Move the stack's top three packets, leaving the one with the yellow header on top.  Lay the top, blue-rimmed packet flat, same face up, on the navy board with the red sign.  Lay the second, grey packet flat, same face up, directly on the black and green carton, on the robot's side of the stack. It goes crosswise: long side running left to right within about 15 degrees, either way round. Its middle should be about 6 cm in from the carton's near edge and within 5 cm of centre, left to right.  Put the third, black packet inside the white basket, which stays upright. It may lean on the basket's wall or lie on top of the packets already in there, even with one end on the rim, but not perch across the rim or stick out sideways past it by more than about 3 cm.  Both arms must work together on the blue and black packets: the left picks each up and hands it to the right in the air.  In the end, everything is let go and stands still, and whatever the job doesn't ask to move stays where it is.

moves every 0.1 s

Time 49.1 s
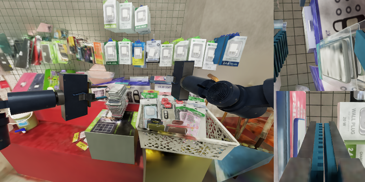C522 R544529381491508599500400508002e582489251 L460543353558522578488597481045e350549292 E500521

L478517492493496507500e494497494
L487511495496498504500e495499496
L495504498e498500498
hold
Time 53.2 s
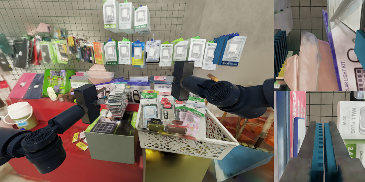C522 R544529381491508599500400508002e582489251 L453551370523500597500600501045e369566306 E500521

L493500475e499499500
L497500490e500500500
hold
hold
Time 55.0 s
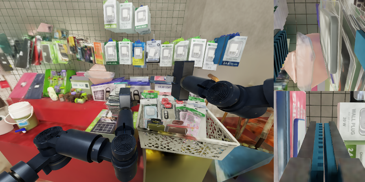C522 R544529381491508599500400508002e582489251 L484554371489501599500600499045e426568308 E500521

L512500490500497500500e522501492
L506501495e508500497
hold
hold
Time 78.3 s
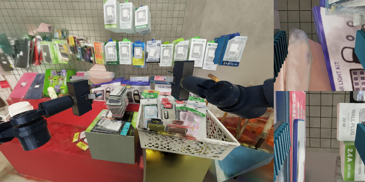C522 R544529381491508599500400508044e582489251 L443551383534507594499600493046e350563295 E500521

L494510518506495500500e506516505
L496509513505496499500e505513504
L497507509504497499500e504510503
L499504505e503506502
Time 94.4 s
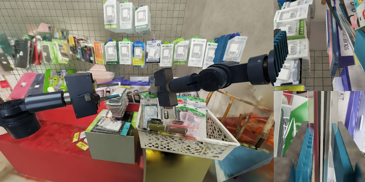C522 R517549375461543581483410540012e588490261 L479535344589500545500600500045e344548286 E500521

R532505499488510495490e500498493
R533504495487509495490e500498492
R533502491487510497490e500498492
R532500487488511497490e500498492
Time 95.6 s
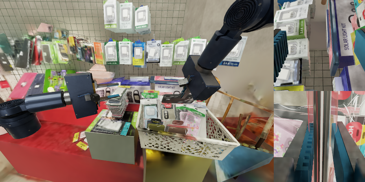C522 R554546351499586551503449586012e588487251 L479535344589500545500600500045e344548286 E500521

R514492474491506499490e500499495
R512493476492506500490e500499496
R509493478494504500490e501499495
R508494481495503500490e500499496
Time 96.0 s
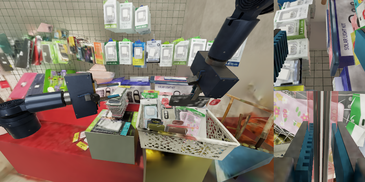C522 R559543341503591541509459591012e588487249 L479535344589500545500600500045e344548286 E500521

R506495485496503500490e500500497
R504497489497503500490e500500499
R503499494e500500500
R501499498e500500500
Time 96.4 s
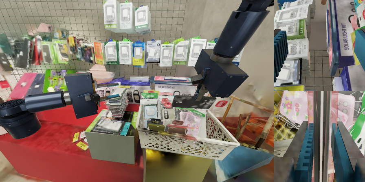C522 R560542337504592538512462592012e588487249 L479535344589500545500600500045e344548286 E500521

hold
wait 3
R501510503497500500490e500502509
R501536508490500501490e501507529
R501564511483500502490e502513548
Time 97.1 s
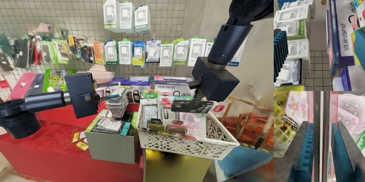C522 R561552339503596528513471595012e588489256 L479535344589500545500600500045e344548286 E500521

R501577509479500502490e502520556
R501573503481500502490e502522551
R501549499487500502490e502516532
R500518500495500501490e501507513
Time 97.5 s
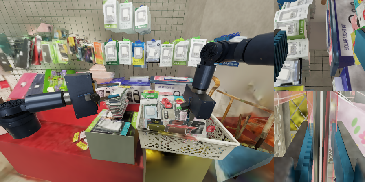C522 R561577340501600506513494599012e589496273 L479535344589500545500600500045e344548286 E500521

R500503500
hold
hold
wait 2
R500500500500500500517
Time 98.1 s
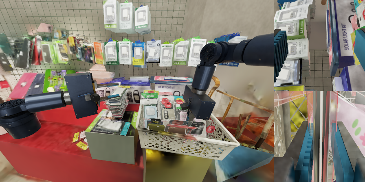C522 R561578340500600505513495599016e589496273 L479535344589500545500600500045e344548286 E500521

R500500500500500500517
R500501500500500500507
hold
hold
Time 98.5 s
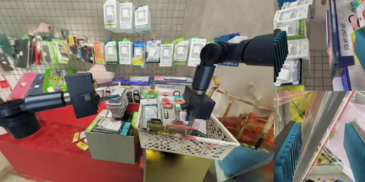C522 R561578340500600505513495599029e590496273 L479535344589500545500600500045e344548286 E500521

hold
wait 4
R499490500503500500500e500496492
R499467498510500499500e499486473
R499444495517500498500e499479453
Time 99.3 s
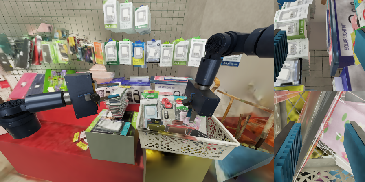C522 R561568340501599516513484598029e589492265 L479535344589500545500600500045e344548286 E500521

R499433491520500497500e498479442
R499440487519500497500e498485445
R499460489513500499500e500492462
R499484496505500500500e500497485
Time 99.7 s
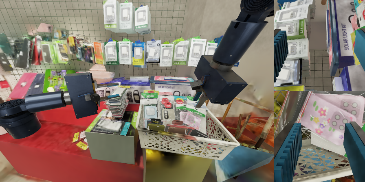C522 R561547335504593537512463592029e589486246 L479535344589500545500600500045e344548286 E500521

R500497499
R500500500
hold
hold
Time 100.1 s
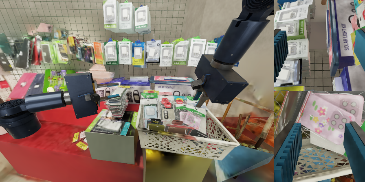C522 R560546335504593538512462592029e589486246 L479535344589500545500600500045e344548286 E500521

hold
hold
hold
hold
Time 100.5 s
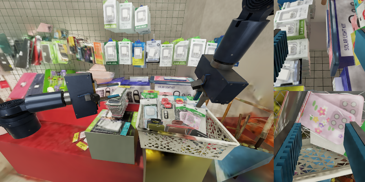C522 R561546335504593538512462592029e589486246 L479535344589500545500600500045e344548286 E500521

hold
hold
hold
hold
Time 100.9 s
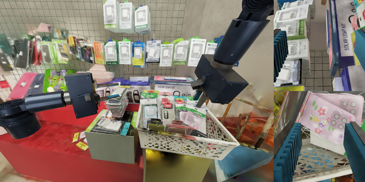C522 R561546335504593538512462592029e589486246 L479535344589500545500600500045e344548286 E500521

done
